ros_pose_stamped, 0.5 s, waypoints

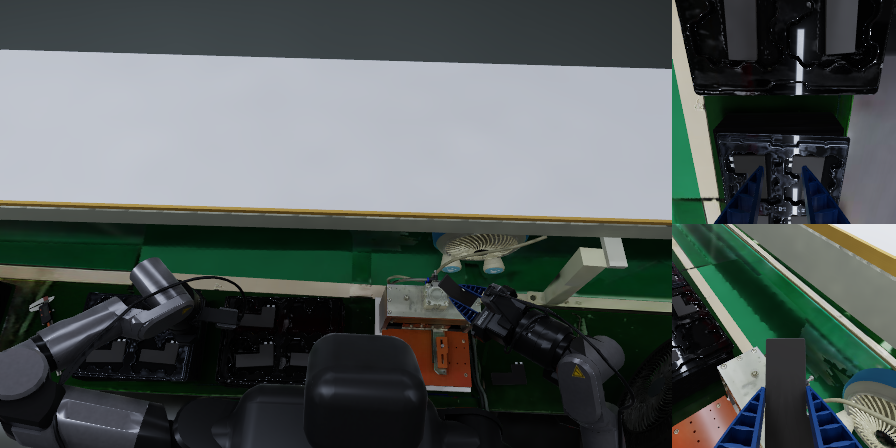R 309 -251 389, 57 65 -51, 80 -58 14, 31. L 248 341 228, 0 0 -100, -100 -2 0, 29. Camera 8 10 1363, 42 1 -91, 5 -100 1
right_pose: {position: {x: 0.3089, y: -0.2505, z: 0.3891}, orientation: {x: -0.758, y: -0.424, z: -0.466, w: 0.167}}
right_gripper: {position: 0.0312}
left_pose: {position: {x: 0.2483, y: 0.3414, z: 0.2284}, orientation: {x: 0.715, y: -0.699, z: 0.003, w: 0.000}}
left_gripper: {position: 0.0285}

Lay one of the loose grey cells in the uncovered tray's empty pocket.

right_pose: {position: {x: 0.3137, y: -0.2353, z: 0.4026}, orientation: {x: -0.746, y: -0.434, z: -0.475, w: 0.170}}
right_gripper: {position: 0.0260}
left_pose: {position: {x: 0.2484, y: 0.3417, z: 0.2284}, orientation: {x: 0.715, y: -0.700, z: 0.004, w: 0.000}}
left_gripper: {position: 0.0291}
